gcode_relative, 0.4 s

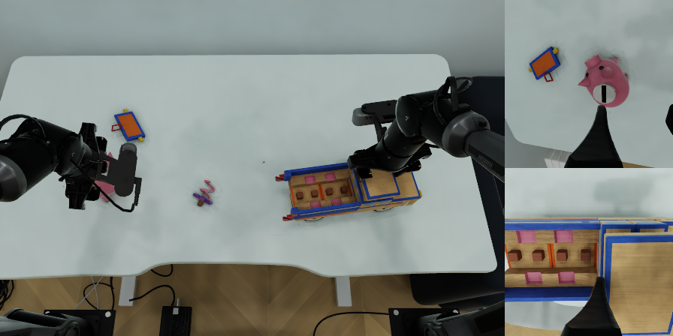R 294 -243 158, -1 -1 -100, 16 -99 1, 63. L 280 286 188, 25 6 -97, -97 8 -24, 59. Camera -3 6 854, 40 -1 -92, 0 -100 1

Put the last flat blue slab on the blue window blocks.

T1 G91 G1 X1.1 Y-0.9 Z-5.4 A0.4 B0.2 C-0.5 S22.2
T2 G91 G1 X0.0 Y0.0 Z0.0 A0.0 B0.0 C0.0 S58.5
